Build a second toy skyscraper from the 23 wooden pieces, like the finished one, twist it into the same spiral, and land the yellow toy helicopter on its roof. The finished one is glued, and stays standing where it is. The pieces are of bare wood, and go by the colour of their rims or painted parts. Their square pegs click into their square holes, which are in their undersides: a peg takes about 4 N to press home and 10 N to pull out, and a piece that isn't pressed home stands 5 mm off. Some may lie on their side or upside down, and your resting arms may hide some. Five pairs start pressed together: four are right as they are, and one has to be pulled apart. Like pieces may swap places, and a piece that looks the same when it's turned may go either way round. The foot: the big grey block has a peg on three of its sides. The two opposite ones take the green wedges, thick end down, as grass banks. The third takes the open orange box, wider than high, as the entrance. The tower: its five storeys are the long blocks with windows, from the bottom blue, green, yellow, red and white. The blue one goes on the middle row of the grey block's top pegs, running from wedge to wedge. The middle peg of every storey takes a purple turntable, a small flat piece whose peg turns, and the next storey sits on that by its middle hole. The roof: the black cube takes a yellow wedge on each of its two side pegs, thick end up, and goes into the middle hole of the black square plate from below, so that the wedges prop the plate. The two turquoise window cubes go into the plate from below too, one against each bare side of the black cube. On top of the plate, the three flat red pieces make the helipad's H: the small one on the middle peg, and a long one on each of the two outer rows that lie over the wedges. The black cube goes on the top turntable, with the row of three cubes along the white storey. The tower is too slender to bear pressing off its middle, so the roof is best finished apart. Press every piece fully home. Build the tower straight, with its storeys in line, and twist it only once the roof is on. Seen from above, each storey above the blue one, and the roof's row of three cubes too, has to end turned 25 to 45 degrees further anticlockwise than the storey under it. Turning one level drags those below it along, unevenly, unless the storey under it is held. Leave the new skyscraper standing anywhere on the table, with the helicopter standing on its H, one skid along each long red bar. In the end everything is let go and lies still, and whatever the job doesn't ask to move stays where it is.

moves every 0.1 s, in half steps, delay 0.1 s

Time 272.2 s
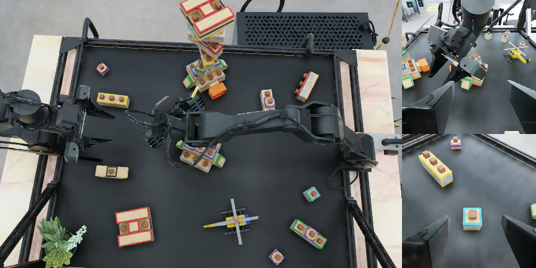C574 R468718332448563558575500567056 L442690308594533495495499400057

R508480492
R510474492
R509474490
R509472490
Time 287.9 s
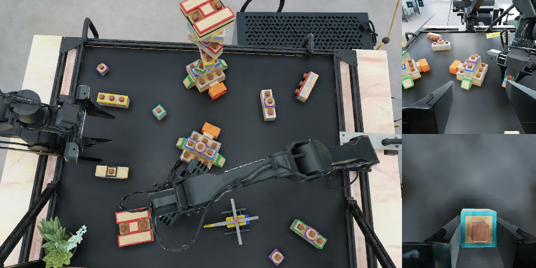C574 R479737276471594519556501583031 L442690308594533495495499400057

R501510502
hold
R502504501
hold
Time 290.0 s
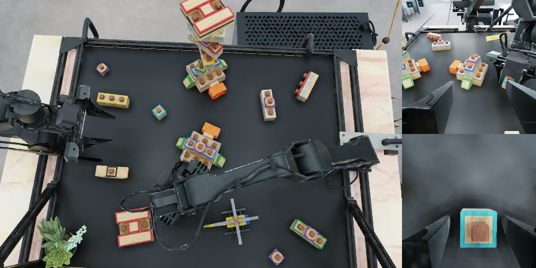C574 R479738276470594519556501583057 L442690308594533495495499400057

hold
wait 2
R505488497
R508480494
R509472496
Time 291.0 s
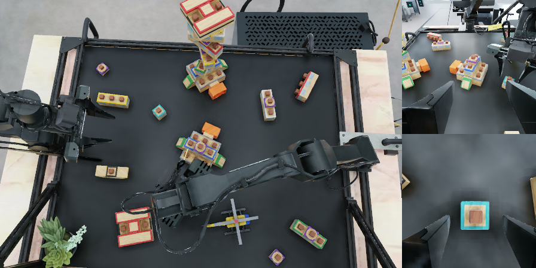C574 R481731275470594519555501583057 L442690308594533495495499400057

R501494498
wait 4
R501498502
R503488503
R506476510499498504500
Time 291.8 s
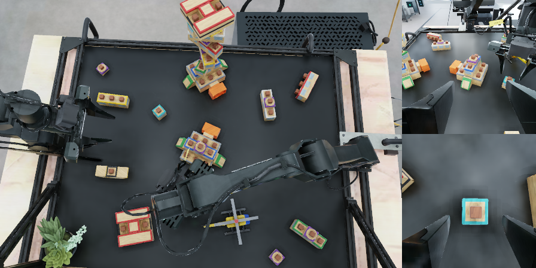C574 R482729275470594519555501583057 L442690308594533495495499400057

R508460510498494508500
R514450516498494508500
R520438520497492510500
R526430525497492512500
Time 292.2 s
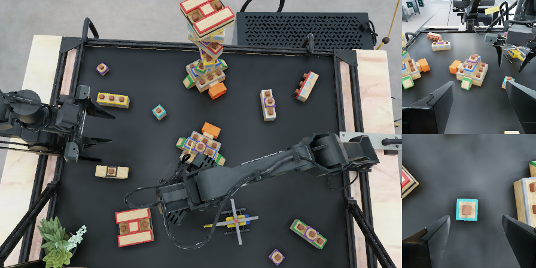C574 R484721278466592516553505585057 L442690308594533495495499400057

R532426527497492512500
R540424529498490514500
R547420533500490516500
R555420535499488518500
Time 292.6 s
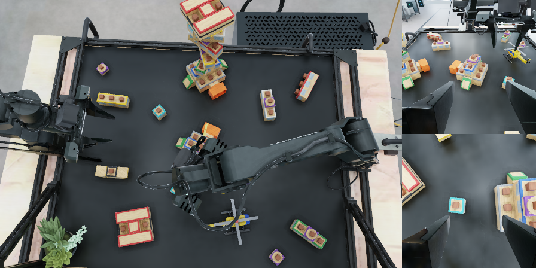C574 R491706283457589512547511588057 L442690308594533495495499400057

R565422537499490518500
R571430535501488521500
R576436534503488521500
R582446536505488522500
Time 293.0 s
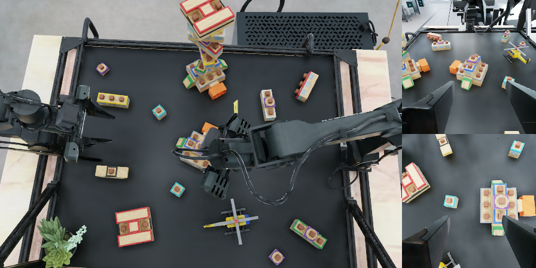C574 R503690290444582508538517591057 L442690308594533495495499400057

R587452533507488522500
R588464529507488522500
R586474528507488522500
R585486524509488523500
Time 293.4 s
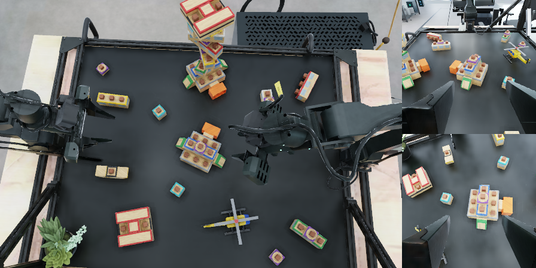C574 R520681297431572506528519594057 L442690308594533495495499400057

R581494521510488525500
R578502518510490523500
R570510516513492522500
R563516510513492522500
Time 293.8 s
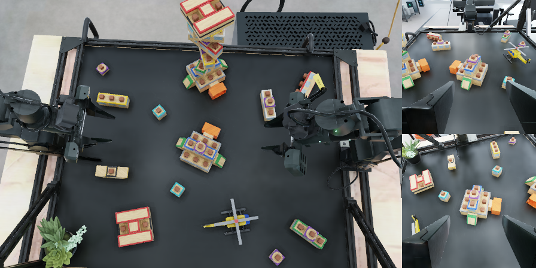C574 R536680301420560504517516597057 L442690308594533495495499400057

R555522510513492522500
R549524511511494520500
R540526506511494520500
R532526504512496518500
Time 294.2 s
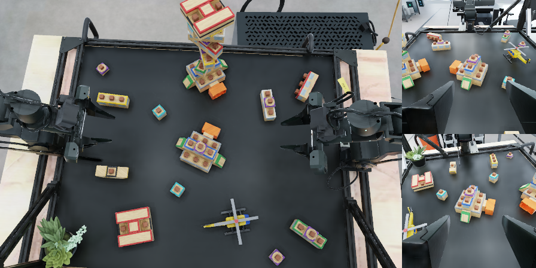C574 R547684304412547504510510599057 L442690308594533495495499400057

R526528505512496516500
R521522506511496513500
R515520504508498510500
R510516501506498508500
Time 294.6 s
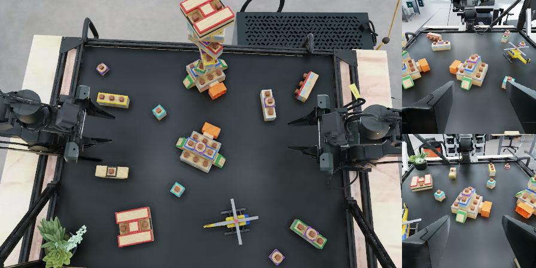C574 R552689304407536505507504600057 L442690308594533495495499400057

R506514502507498506500
R504510501
hold
hold
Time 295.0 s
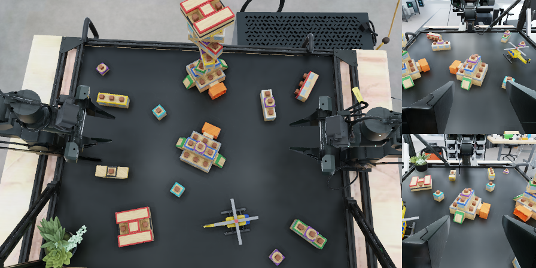C574 R553691305406533505505501600057 L442690308594533495495499400057

hold
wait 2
L501500498
L503502495503504505500
L505502487506508510500
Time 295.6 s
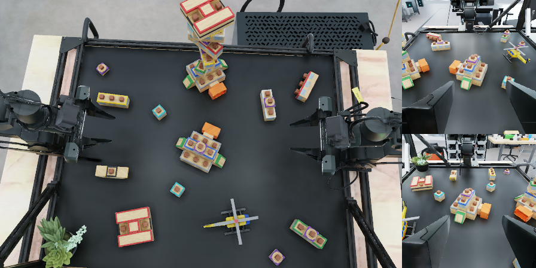C574 R553691304406533505505501600057 L442690308594533495495500400057

L509500480509512515500
L511502472512518518500
L514504469515520522500
L516508461518524525500
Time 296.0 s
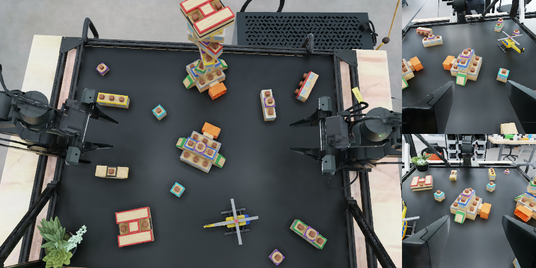C574 R553691304406533505505501600057 L444691304589544489485505401057

L520510454520528526500
L524514448522532528500
L523520442523536531500
L523524436525538531500
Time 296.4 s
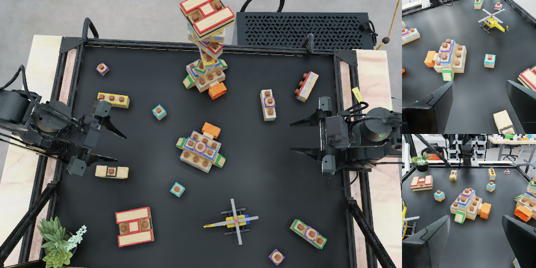C574 R553691304406533505505501600057 L448694294575563480463514408057

L524532432525538531500
L523536427525540529500
L518544424525542529500
L514548421525542529500
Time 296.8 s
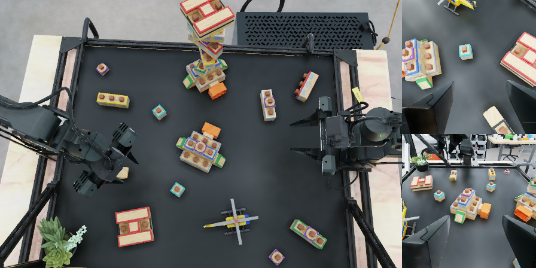C574 R553691304406533505505501600057 L452701280552582475436517425057

L508556421525542529500
L503560424524542527500
L498562429523540524500
L494560434521538524500
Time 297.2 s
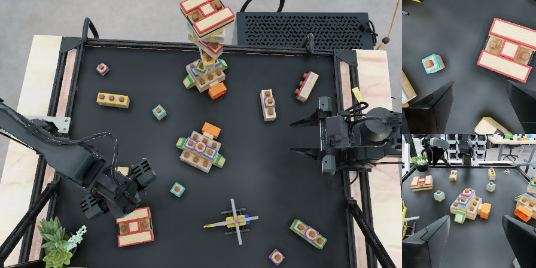C574 R553691304406533505505501600057 L454713265527594478415513449057

L491560440519534522500
L487558447518530519500
L485550455514526516500
L488542468512520511500
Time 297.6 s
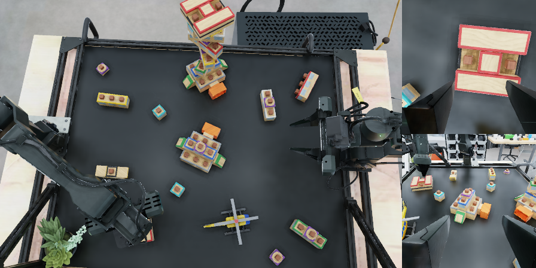C574 R553691304406533505505501600057 L451725254508599487404504472057

L490532477508516508500
L493518486505508505500
L498506493
hold
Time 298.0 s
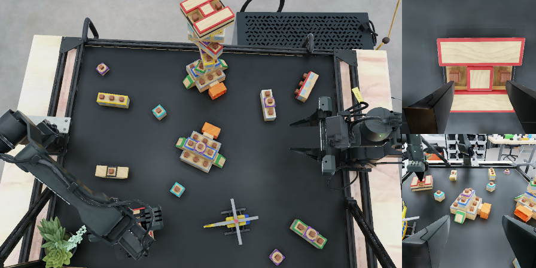C574 R553691304406533505505501600057 L449730250502600491402500481057

hold
hold
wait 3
L500504500500502500478
L500508500500500500478
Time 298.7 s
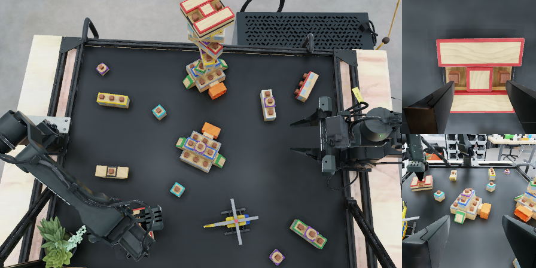C574 R553691304406533505505501600057 L449730250502600491402500481053

L500508500500500500486
L501506498
L498506499
L498504499
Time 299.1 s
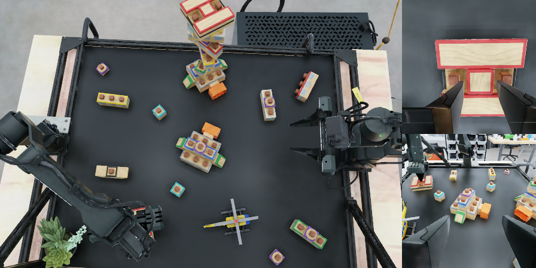C574 R553691304406533505505501600057 L450732250502600491402500481036

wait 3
L500504500
L499506502
L499508502
L500510500
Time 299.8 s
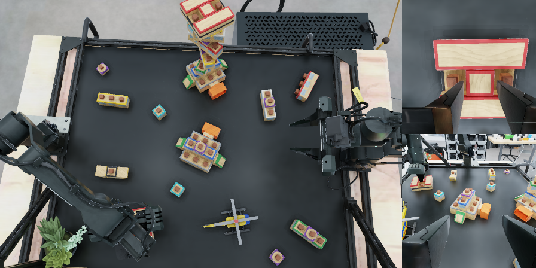C574 R553691304406533505505501600057 L449733250502600491402500481036

L500510500
L502508501
L500510500
L500512500
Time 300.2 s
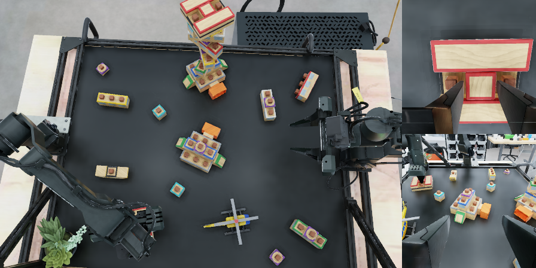C574 R553691304406533505505501600057 L449734250502600491402500481036

L500510500
L500506500
hold
hold
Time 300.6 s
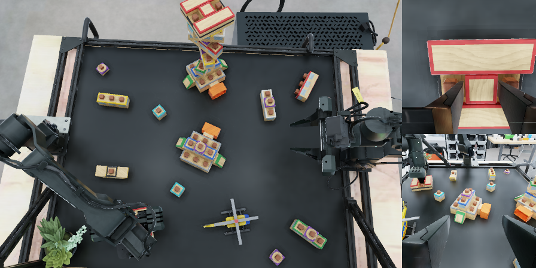C574 R553691304406533505505501600057 L449736250502600491402500481036

hold
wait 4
L500500500500500500464
L502500501500500500464
L500498500500500500469
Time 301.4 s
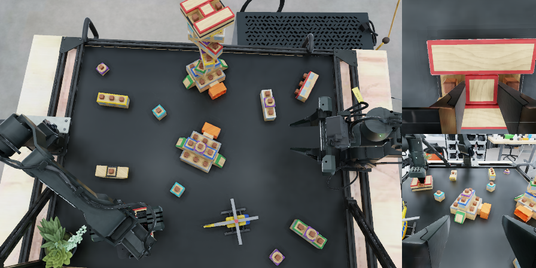C574 R553691304406533505505501600057 L449736250502600491402500481031

L500498500500500500470
L500500500500500500470
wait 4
L500488500
L498476499
L502468499
L500468500
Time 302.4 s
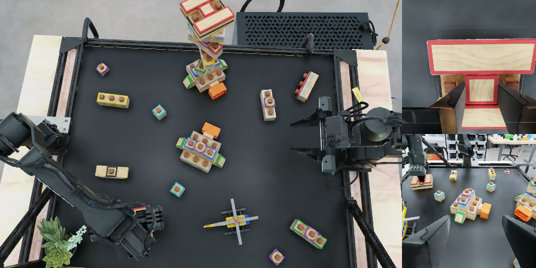C574 R553691304406533505505501600057 L449733250501600492402500481030

L502468501
L500476500
L502474501
L500472500
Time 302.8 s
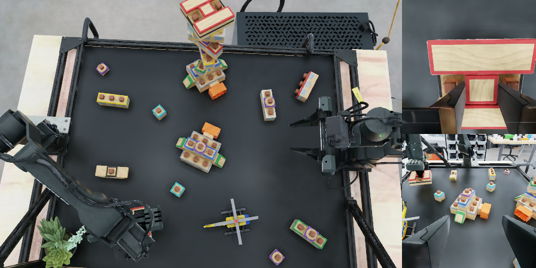C574 R553691304406533505505501600057 L449728250501600492402500481031

L500470500
L500468500
L500470500
L502474499
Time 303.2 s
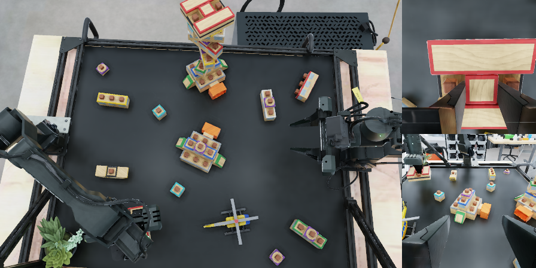C574 R553691304406533505505501600057 L449722250501600492402500481031

L502488501
L500496500
hold
hold
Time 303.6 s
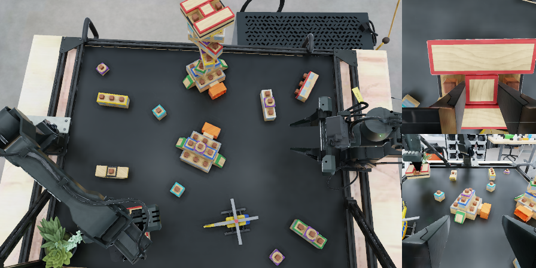C574 R553691304406533505505501600057 L449720250501600491402500481031

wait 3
L500498506500496500490
L496498515500486500490
L492496531500474500490
L488496546501460502490
L481494557501450502490
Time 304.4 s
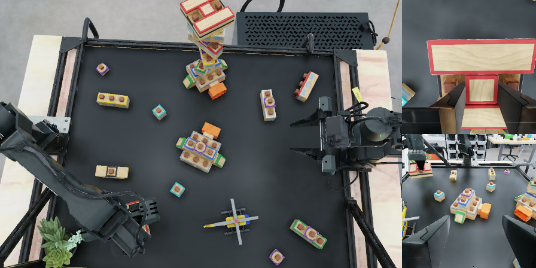C574 R553691304406533505505501600057 L448719254502600492405500469031

L477496564502442501490
L471498571502436501490
L466502574500432500490
L462506573499430502490
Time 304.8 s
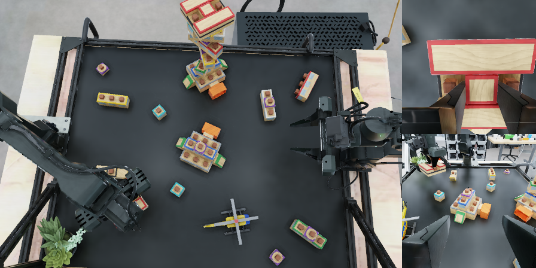C574 R553691304406533505505501600057 L443718267505600495425500433031

L461510570499430502490
L460512566500432500490
L462514558501438498490
L464516551501446498490
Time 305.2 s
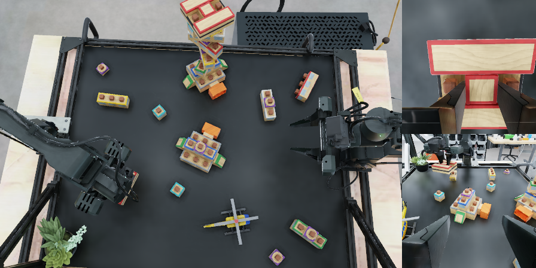C574 R553691304406533505505501600057 L436719280507600498465501406031

L469514541498456499490
L477512531498466499490
L487508517500480500490
L495504505500492500490
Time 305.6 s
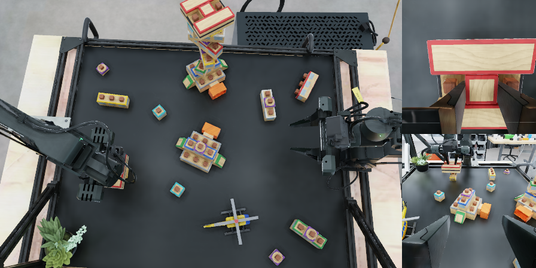C574 R553691304406533505505501600057 L431722288508600500493501400031

hold
hold
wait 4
L500504500
L499508502
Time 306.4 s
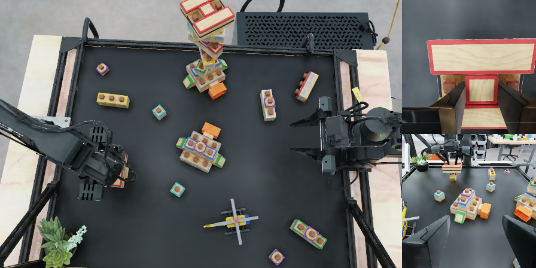C574 R553691304406533505505501600057 L430722288509600500495501400031

L499510502
L499510502
L500512500
L500510500
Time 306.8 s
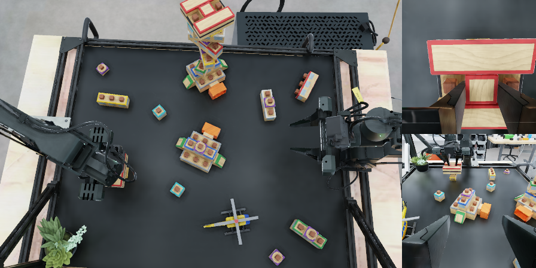C574 R553691304406533505505501600057 L430724289509600500495501400031

L500506500
L499506502
L500504500
L500506500
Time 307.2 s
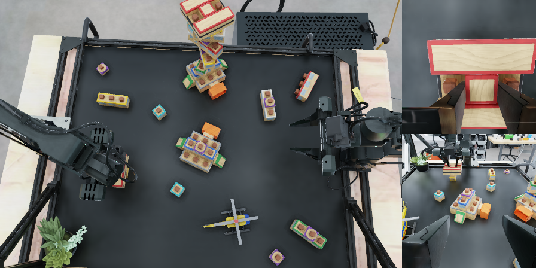C574 R553691304406533505505501600057 L430725289509600500495501400031

L500506500
L500508500
L500508500
L500508500
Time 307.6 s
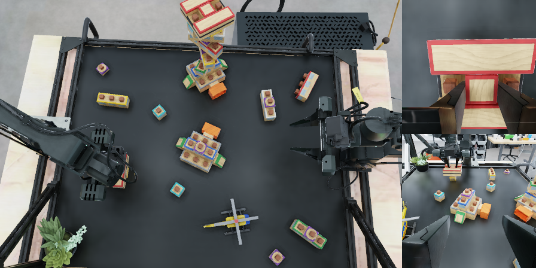C574 R553691304406533505505501600057 L430726288509600500495501400031

L500506500
hold
hold
hold
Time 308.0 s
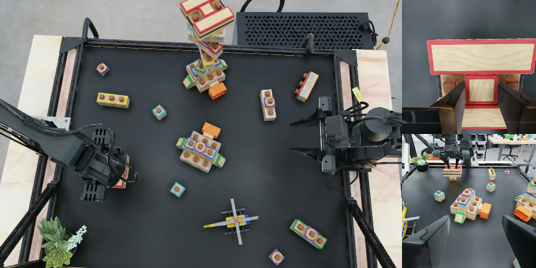C574 R553691304406533505505501600057 L430727288509600500495501400031

hold
L500504500
L500508500
L500510500
L499508502
L498510499
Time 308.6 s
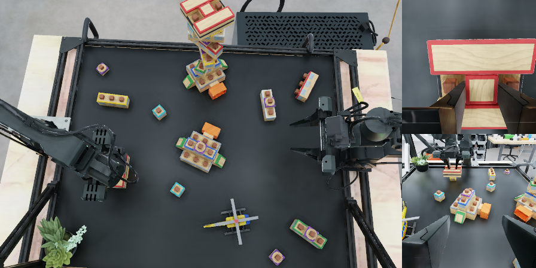C574 R553691304406533505505501600057 L430728288509600500495501400031

L498512499
L498510501
L499506502
L500498500
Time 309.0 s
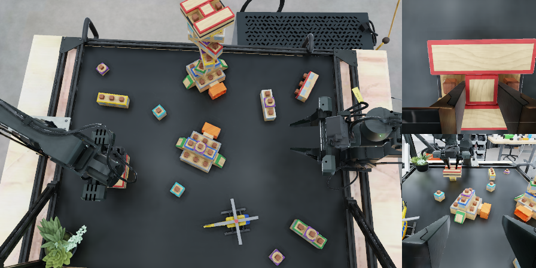C574 R553691304406533505505501600057 L431728288510599500495500400031

L498492499
L500492500
hold
hold
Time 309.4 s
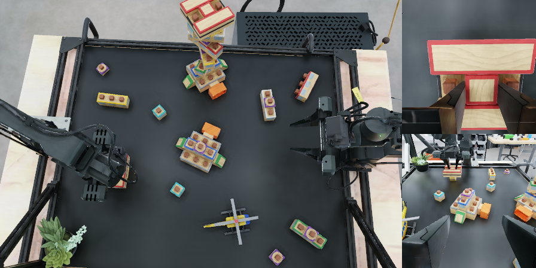C574 R553691304406533505505501600057 L431728288509600500495501400031

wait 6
L500494500
L500488500
L501490498
L502496499
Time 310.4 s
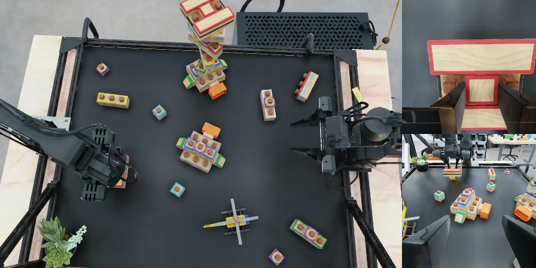C574 R553691304406533505505501600057 L430727289508600500495501400031

hold
hold
hold
hold
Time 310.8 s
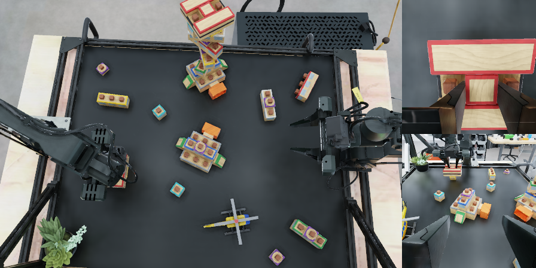C574 R553691304406533505505501600057 L430727289509600500495501400031

L512494503500494500490
L539484516500482500490
L575470536501464498490
L605460565501450498490
L620458593501440498490
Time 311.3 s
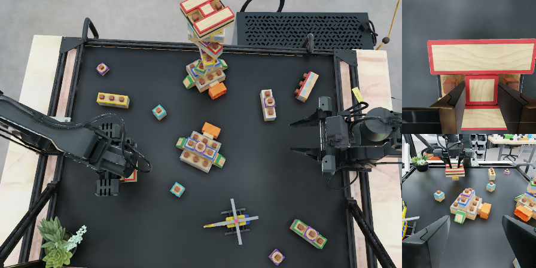C574 R553691304406533505505501600057 L441723293509600502512501401031

L619460622501434498490
L602468638501436498490
L582476639501442498490
L554484619501456498490
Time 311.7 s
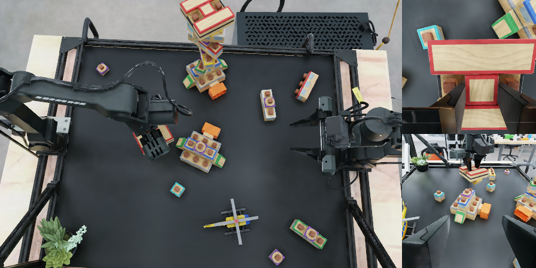C574 R553691304406533505505501600057 L463716318508599506553501415031

L529490578500472500490
L510498532500490500490
L502500507
hold
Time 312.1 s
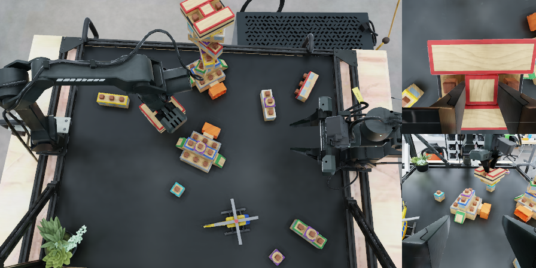C574 R553691304406533505505501600057 L469715331507599507567501425031

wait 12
L501504498
L503508497
L503514497
L502516499
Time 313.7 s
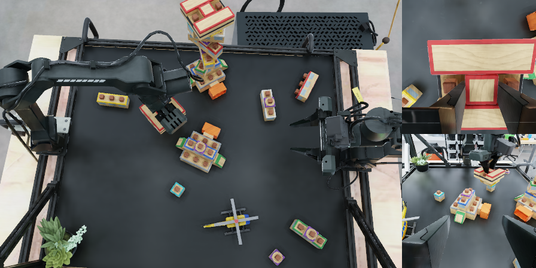C574 R553691304406533505505501600057 L469716330507599507566501425031

L500518500
L500514500
L498512501
L500512500
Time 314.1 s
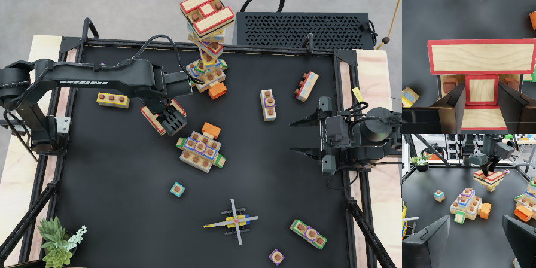C574 R553691304406533505505501600057 L469719330507599507566501425031

L500512500
L500512500
L500510500
L500512500
